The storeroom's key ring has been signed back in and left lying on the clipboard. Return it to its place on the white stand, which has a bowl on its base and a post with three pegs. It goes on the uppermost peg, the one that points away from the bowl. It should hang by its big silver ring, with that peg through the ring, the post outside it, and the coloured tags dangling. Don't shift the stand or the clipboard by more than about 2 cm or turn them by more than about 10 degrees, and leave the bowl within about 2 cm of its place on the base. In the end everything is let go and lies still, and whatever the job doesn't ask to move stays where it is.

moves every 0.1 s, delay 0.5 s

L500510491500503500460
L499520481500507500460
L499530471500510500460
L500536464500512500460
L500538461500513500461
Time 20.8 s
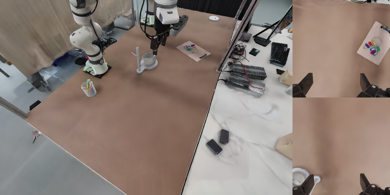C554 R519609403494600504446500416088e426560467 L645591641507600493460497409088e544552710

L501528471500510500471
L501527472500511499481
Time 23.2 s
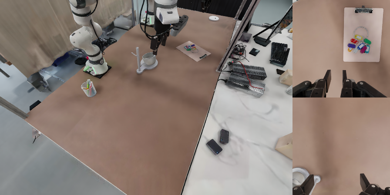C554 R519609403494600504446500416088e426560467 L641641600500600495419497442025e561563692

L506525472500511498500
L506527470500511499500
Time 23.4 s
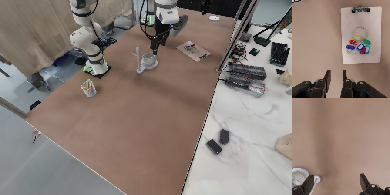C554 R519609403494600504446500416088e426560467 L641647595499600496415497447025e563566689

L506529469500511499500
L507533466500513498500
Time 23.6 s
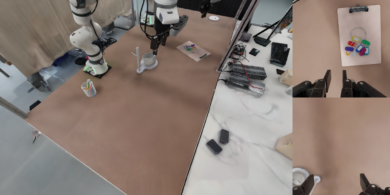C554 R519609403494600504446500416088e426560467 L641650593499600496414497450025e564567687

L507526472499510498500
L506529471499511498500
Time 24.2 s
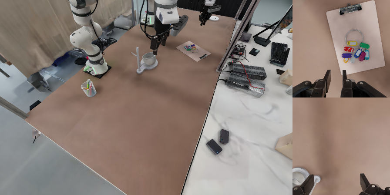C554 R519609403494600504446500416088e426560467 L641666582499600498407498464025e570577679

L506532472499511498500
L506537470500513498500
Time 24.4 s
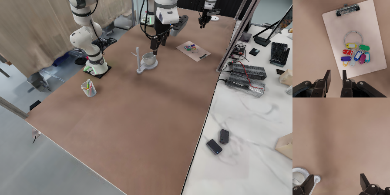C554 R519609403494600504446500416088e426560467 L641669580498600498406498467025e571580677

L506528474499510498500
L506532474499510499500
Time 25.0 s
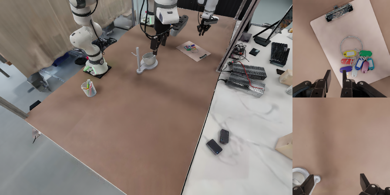C554 R519609403494600504446500416088e426560467 L640684572498600500402498482025e575591669

L507524484499509498500
L507520486499508498500
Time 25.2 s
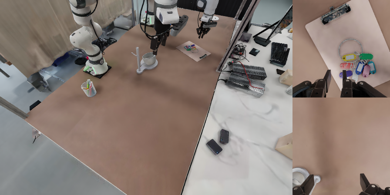C554 R519609403494600504446500416088e426560467 L640690569498600500401498487025e576597666

L507517488499507498500
L506514489499506498500
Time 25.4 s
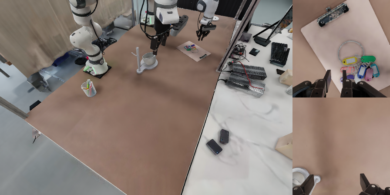C554 R519609403494600504446500416088e426560467 L640695567498600500400498491025e576600665

L505511489499505498500
L505510490499505498500
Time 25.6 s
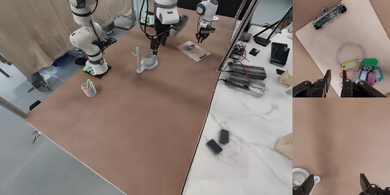C554 R519609403494600504446500416088e426560467 L640699565498600501400498495025e576605663

L504509490499505498500
L504508491499505498500
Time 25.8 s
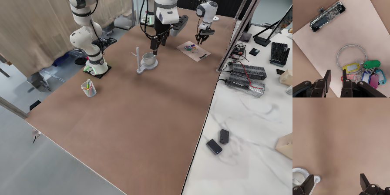C554 R519609403494600504446500416088e426560467 L640703564498600501400498498025e577608662

L504508492499504498500
L504505492499504498500
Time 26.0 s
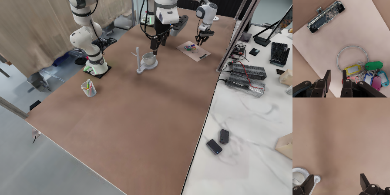C554 R519609403494600504446500416088e426560467 L640705564498600501400498500025e577610661

L504503493499503498500
L504501493499503498500
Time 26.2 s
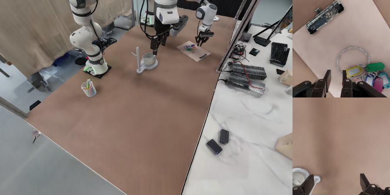C554 R519609403494600504446500416088e426560467 L640707563498600501400498501025e577612661

L504499493499502498500
L504499493499502498500
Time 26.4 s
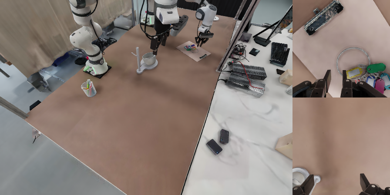C554 R519609403494600504446500416088e426560467 L640708563498600501400498503025e577613660

L503499494499502498500
L502499495
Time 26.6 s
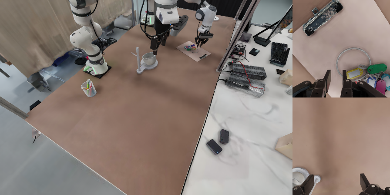C554 R519609403494600504446500416088e426560467 L640709563498600501400498503025e577614660

L501500496
L501500497
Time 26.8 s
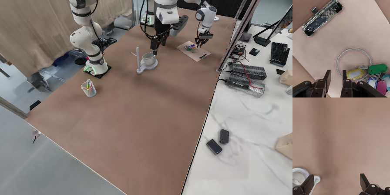C554 R519609403494600504446500416088e426560467 L641710563498600501400498504025e577615660

hold
hold
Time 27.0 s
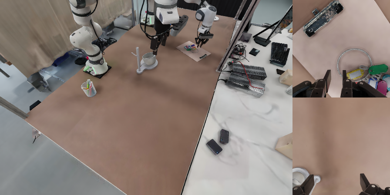C554 R519609403494600504446500416088e426560467 L641709562499600501400499504025e577615660

hold
hold
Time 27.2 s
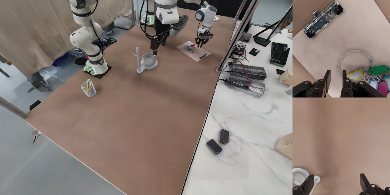C554 R519609403494600504446500416088e426560467 L641709562500600501400500505025e577616659

hold
L499503500
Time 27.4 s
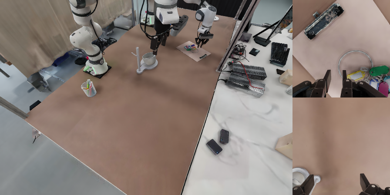C554 R519609403494600504446500416088e426560467 L641709561500600501400500506025e576616659

L499506500
L499507500
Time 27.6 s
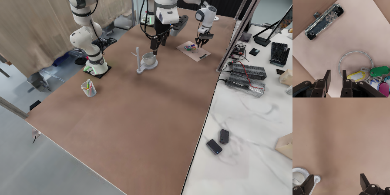C554 R519609403494600504446500416088e426560467 L642709561500600500400500506025e576616659

L499508499
L498509499
L499507498
L499508498
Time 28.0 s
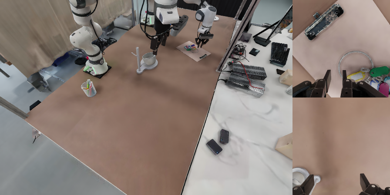C554 R519609403494600504446500416088e426560467 L641709561500600500400500506025e576617659

L499508498
L499507498
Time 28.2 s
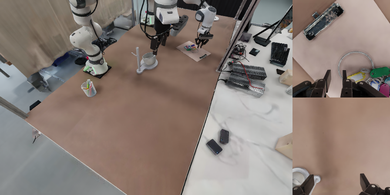C554 R519609403494600504446500416088e426560467 L641711561500600500400500506025e577617659

L499508498
L500509498
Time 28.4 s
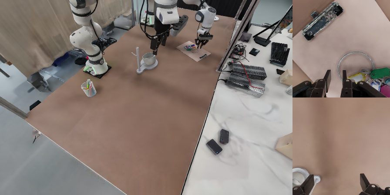C554 R519609403494600504446500416088e426560467 L641712561500600500400500506025e577618659

L500508498
L501508498
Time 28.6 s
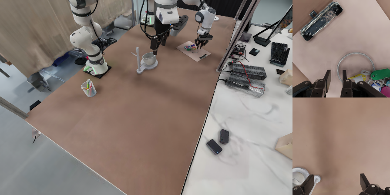C554 R519609403494600504446500416088e426560467 L641713561500600500400500506025e577619659

L501508498
L501508498
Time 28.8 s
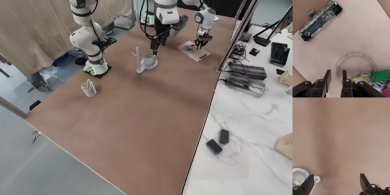C554 R519609403494600504446500416088e426560467 L641714561500600500400500506025e576619659

L501508498
L501508499
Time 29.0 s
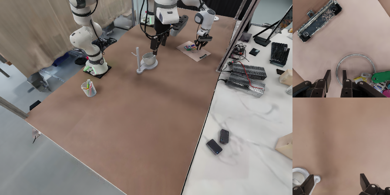C554 R519609403494600504446500416088e426560467 L641716560499600500400499506025e576620658

L501507499
L501508499
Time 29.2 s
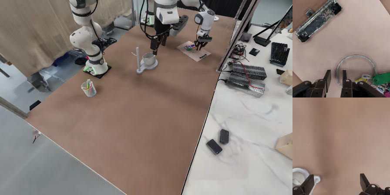C554 R519609403494600504446500416088e426560467 L641717560499600500400499506025e576621658

L501510500
L500500500
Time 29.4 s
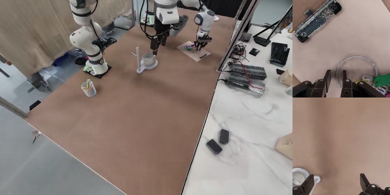C554 R519609403494600504446500416088e426560467 L641718560499600500400499506025e576622658

L500500500
hold
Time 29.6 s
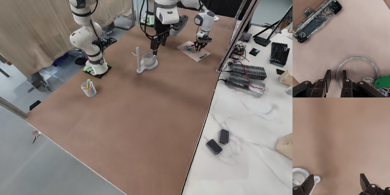C554 R519609403494600504446500416088e426560467 L641719560499600500400499506025e576623658

hold
L500501501500500500474
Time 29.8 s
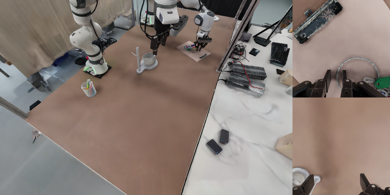C554 R519609403494600504446500416088e426560467 L641719560500600500400500505025e576624658

L499501501500500500474
L499501501500500500478
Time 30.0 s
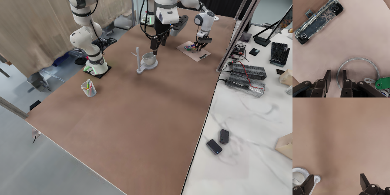C554 R519609403494600504446500416088e426560467 L641719559500600500400500505025e576624658

L499501501500500500488
L499501501500500500495
L499501501500500500495
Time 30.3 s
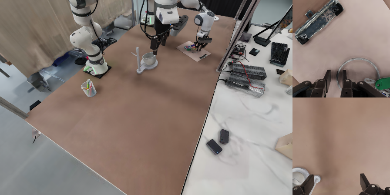C554 R519609403494600504446500416088e426560467 L641719559500600499400500505024e576624658

L499501501500500500495
L499501501
